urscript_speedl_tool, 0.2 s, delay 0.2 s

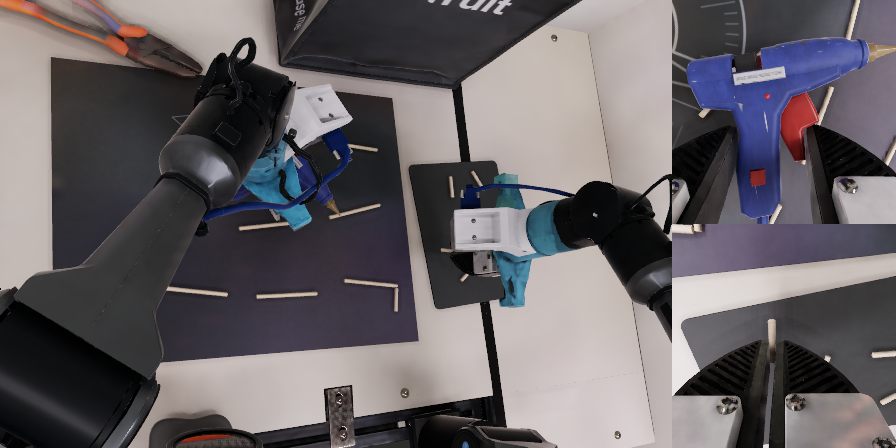R 512 672 144, -2 100 1, 0 -1 100, 3. L 221 662 203, 37 93 2, 51 -18 -84, 45. Camera 720, 42 88 21, 90 -43 0

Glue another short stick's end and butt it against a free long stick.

speedl(in_tool([0.081, -0.027, -0.003, -0.13, 0.27, 0.61]), a=5) # right
rq_move(255) # right
speedl(in_tool([0.000, 0.000, 0.000, 0.00, 0.00, 0.00]), a=5) # left
rq_move(255) # left
